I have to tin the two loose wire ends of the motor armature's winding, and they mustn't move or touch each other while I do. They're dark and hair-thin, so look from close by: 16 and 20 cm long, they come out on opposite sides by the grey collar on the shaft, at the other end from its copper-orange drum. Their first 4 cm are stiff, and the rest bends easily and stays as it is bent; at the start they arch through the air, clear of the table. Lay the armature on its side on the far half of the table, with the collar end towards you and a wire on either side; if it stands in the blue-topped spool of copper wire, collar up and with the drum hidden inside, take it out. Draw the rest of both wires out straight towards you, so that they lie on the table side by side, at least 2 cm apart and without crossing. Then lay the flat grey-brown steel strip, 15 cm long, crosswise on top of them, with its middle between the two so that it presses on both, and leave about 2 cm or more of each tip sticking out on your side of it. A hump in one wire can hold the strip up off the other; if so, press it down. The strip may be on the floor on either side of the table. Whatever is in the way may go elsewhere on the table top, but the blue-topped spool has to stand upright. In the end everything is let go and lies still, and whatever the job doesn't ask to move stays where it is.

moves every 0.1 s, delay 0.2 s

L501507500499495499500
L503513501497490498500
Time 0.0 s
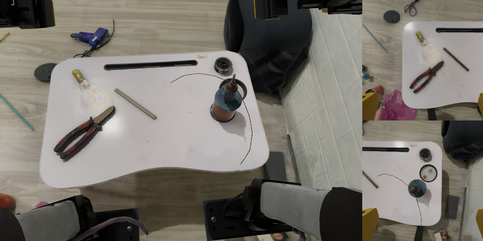C564 R550567331492587549599502513094 L438570322500589545600497506094

L508524503496484497491
L512530506495481497491
L511527504496482497495
L511527505496481497492
L512529507496482497492
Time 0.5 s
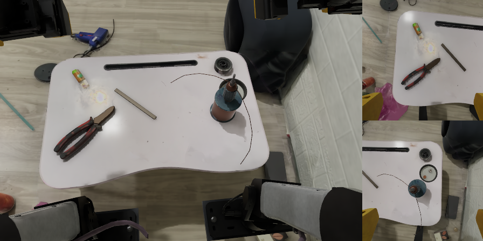C564 R550567331492587549599502513094 L443581323499593537598493519086

L515534507495482496500
L515537508494482496492
L516538508494482496492
L517537509494482497500
L517537509494482497492
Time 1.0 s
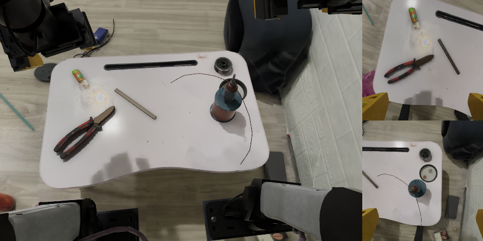C564 R550567331492587549599502513094 L451595325498595530592490537072

L517537509494482497492
L516538508493483496500
L517538508493483496492
L517538508493483496492
L519538507493484496500
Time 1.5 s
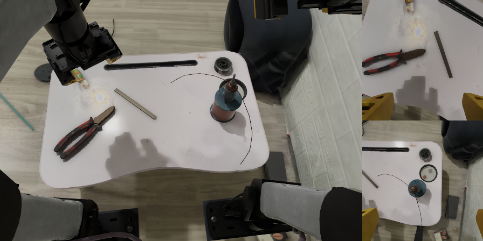C564 R550567331492587549599502513094 L459611328498598520584491554060

L520539507493484496492
L521539507493484496492
L521538506493484495500
L515526503495488496500
L513522503496490497492
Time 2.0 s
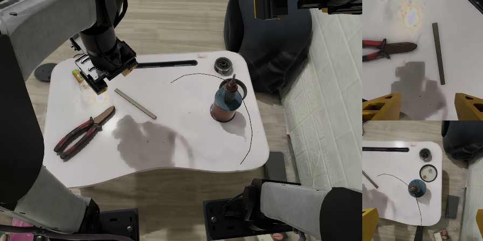C564 R550567331492587549599502513094 L467627332499599510572494569050

L513520505497492497492
L513522505496493497500
L512520504496493497500
L511515505498494497500
L510510506499495498500
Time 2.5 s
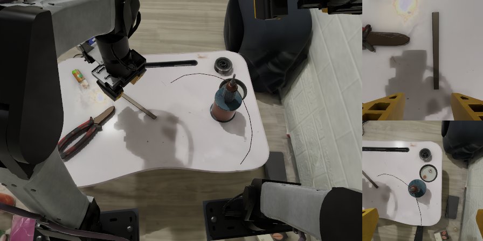C564 R550567331492587549599502513094 L471635332501600504566496575042

L508508506500497498500
L507508507
L507508507500499499500
L507508506
L507507506
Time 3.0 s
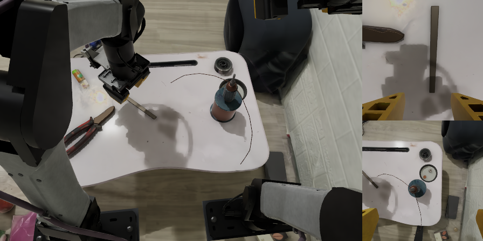C564 R550567331492587549599502513094 L473640333501600502562497578042

L506503508
L505500508
L505499508
L505499507
L505499508
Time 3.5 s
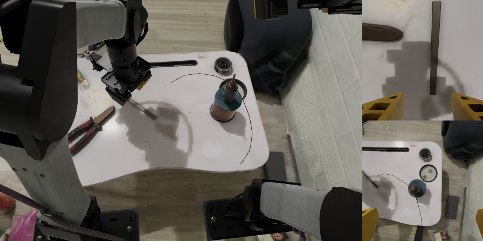C564 R550567331492587549599502513094 L474642332501600501562499578042

L505499508
L504499507
L503498505
L501498503
L501499502
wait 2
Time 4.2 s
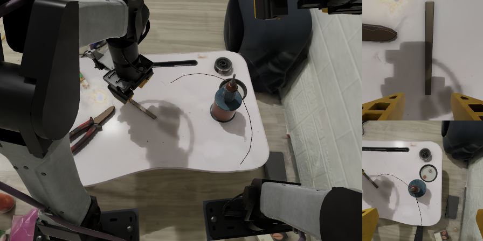C564 R550567331492587549599502513094 L475641334502600502562497579042

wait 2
L500505499499500500500
L500511498
L500523498
L499534495
L498542488496501500500
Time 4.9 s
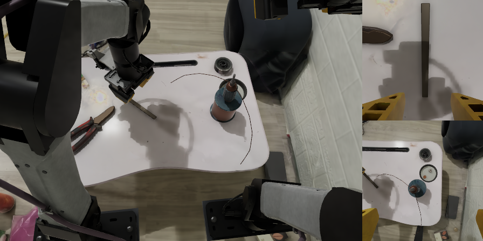C564 R550567331492587549599502513094 L475643336503600504562495578042

L497545483494501501500
L497538484494500501500
L497531486495500501500
L497521487496500501500
L497515487497500501500
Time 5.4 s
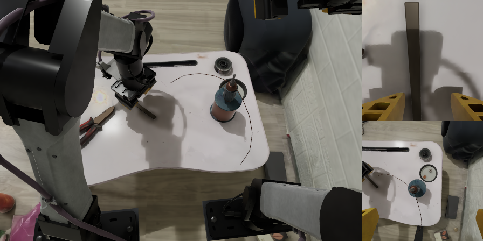C564 R550567331492587549599502513094 L476657338503600505562494578042

L497510486497500501500
L497508486496500501500
L496507486496500501500
L496507486496500501500
L496507486496500501500
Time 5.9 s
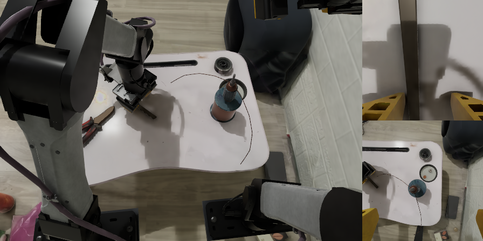C564 R550567331492587549599502513094 L476660338503600506562493578042

L496507486496500501500
L497506487496500501460
L497506487496500501460
L499506492498500500483
L499505493498500500490
L499505493498500500490
L499505493498500500490
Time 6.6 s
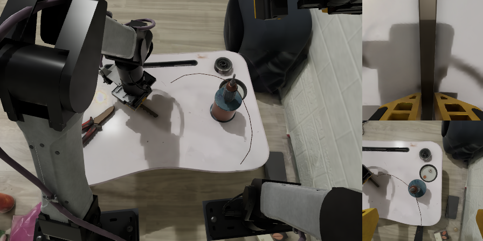C564 R550567331492587549599502513094 L475660336502600504562495578010

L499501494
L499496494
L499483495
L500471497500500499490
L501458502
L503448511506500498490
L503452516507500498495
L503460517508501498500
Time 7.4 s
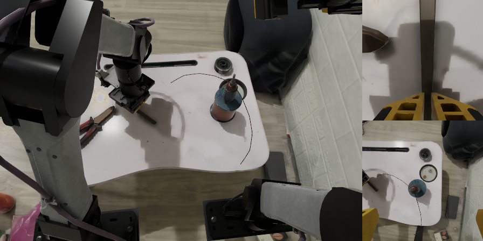C564 R550567331492587549599502513094 L474654330501600496562502579000

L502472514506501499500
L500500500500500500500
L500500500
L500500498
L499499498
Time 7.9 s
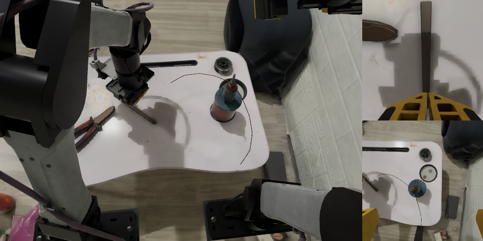C564 R550567331492587549599502513094 L475649331502600498562501579000

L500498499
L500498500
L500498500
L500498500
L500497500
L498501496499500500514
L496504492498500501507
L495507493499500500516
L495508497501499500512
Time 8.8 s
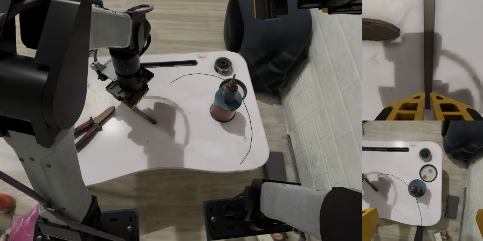C564 R550567331492587549599502513094 L474650329501600496562503579009

L496512499501499500525
L496515497501499500518
L496519497501499500515
L495522496500499500508
L496523497
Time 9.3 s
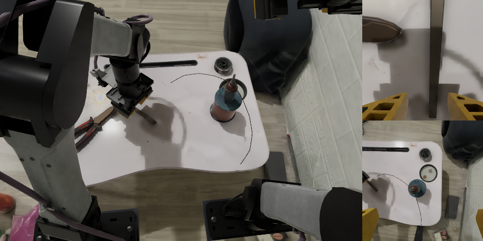C564 R550567331492587549599502513094 L474654329502600498562500579038

L496520498
L496515499
L496511499
L496513499
L499508505501500500500
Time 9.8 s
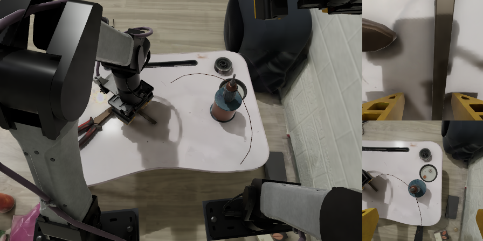C564 R550567331492587549599502513094 L474660328502600499562500579044

L501503509503500500500
L501503509
L500503505
L499503504
L499503504
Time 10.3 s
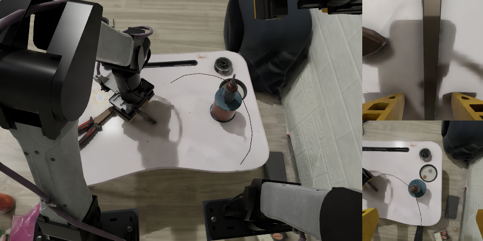C564 R550567331492587549599502513094 L474660330503600502562497579044

L499503504
L499503503
L500503503
L500503502
L500503501499500500460
L500503501499500500460
L499503499499501500480
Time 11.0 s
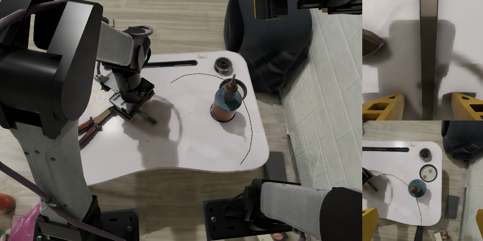C564 R550567331492587549599502513094 L475660331503600503562496579021

L499503499499501500491
L499503499499500500490
L499503499499500500490
L499503499
L499503499
L499503499
L499503499
L499503499
L499503499
L499503499
L499503499
L499503499
L499503499
L499503499
L499503499
L499503499
L500496503501500500490
L501489507502500500490
L500479507
L500469507503498499490
L498463510503493499490
L495458514505488499490
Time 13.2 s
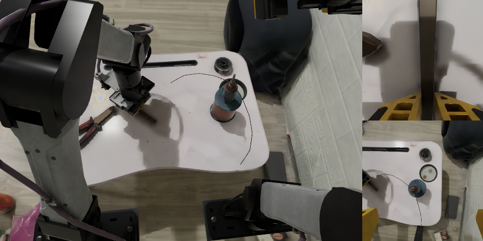C564 R550567331492587549599502513094 L474659331502600500562499579010

L491461521507481499490
L486468521506476499490
L483475520505474499490
L483479519505473499490
L483483519504473499490
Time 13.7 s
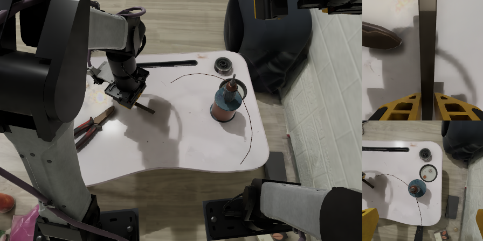C564 R550567331492587549599502513094 L471651334502600500543499590010

L483486517503473499490
L483490517502472500490
L483491515502472500490
L483492515502472500490
L482492515502472500490
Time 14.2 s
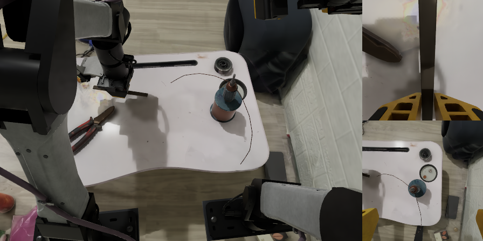C564 R550567331492587549599502513094 L466649339502600503515497599010

L481495515501472500490
L481499515501472500490
R501502500500498496500 L482503515501473500490
R503504499500496493500 L482505515502474500490
R502508499499493486495 L484507512502478500490
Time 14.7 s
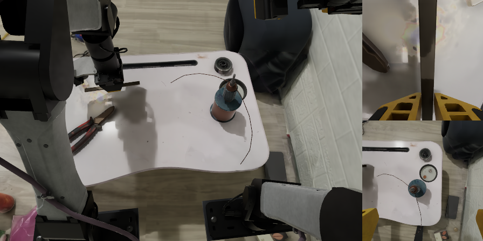C564 R550567331492587549599502513094 L461652344500600502481498598010

R501511499500489481495 L485509510501481500490
R500512499501486478493 L490509507501488500490
R501512498501486477500 L493509506502493500490
R501512498500485476494 L495504505502496500490
R501512499500485476500 L496501502
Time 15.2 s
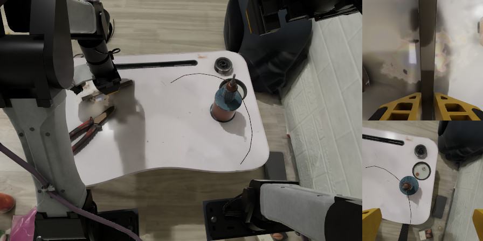C564 R547572331500588548595485527086 L457660346500600501458499591010

R501512499499485476494 L496498501501498500490
R501512499499485475495 L496496502
R501512499499486475494 L495496502502499501522
R502511499498486475500 L495496502502499501522
R502511499498486476494 L495496501501499501517
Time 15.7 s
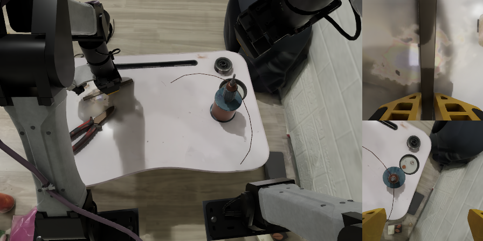C564 R544578331513587548579461548077 L457660347500600502457498590015

R501510500498486476495 L496496498
R500511500497486476493 L495487502502499501500
R500510501496486476495 L495478508504500501500
R500511501495486476494 L495466508505502501500
R500513502493487476500 L495453509506504501500
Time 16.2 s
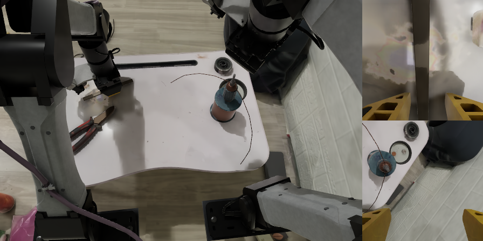C564 R541583330526584548555446564067 L457660348500600503457497590032

R499513502493487476494 L490441512509510502500
R500513502493488477500 L486436513511515503500
R501509502495491482500 L486446511510515503500
R501508502495491482500 L483450507509518504500
R500509501494490482495 L480450504508521504500
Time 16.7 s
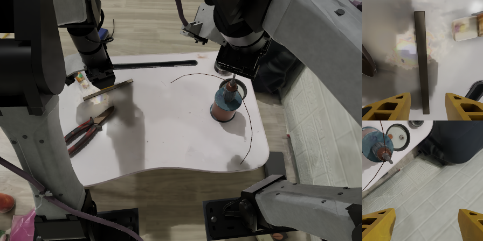C564 R538588330538580546528443577060 L454646348500600505464495593032

R500509500494491483500 L481453504508520504500
R500511500493490482494 L479452506510522505500
R499512500491489480500 L478453504510525506500
R498514499489488478494 L475453501510527506500
R497515500488488477500 L473453502511529506500
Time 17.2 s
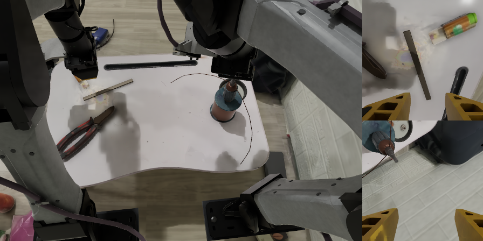C564 R536592331546577545508446584052 L447635346500600510485491598032

R497514500489487477494 L473454502512530506500
R497513500489487477500 L475455501512531506500
R498513500488487477494 L477456501511531506500
R497513501487488477495 L479455500511531505500
R497513501486489478493 L480456501511530505500
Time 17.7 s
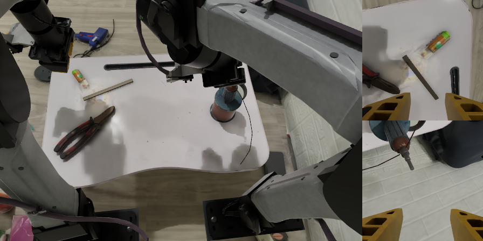C564 R532599330558571541482462591043 L434625345499598518516482597032

R497511501487489480500 L482457501511528505500
R497505503491491485500 L487462502510524504500
R497502503493492487500 L490465502509520504500
R497501503495493488500 L492468502509517504500
R496501504496493489500 L492468502509514503500
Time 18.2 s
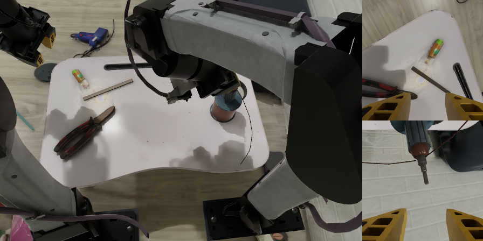C564 R531605329568564536466484593037 L426617344502597523542478588032

R496500505497494491500 L493469502508512503500
R497499505497495492500 L494469502508510503500
R497499504497495493495 L496475501507508502500
R497499504498495493495 L496479499505505501500
R496499504498496494500 L496482498504504501500
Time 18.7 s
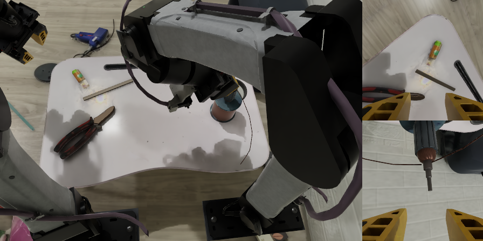C564 R530607329571561534461494592034 L422615344504597525552477582032

R497498504498496494500 L497482500505503501500
R497497505499497496500 L498482502505503502500
R497495505501497497500 L500482502505503501500
R497495506501497497500 L500482503505503501500
R497495506501497497500 L500482503505503501500
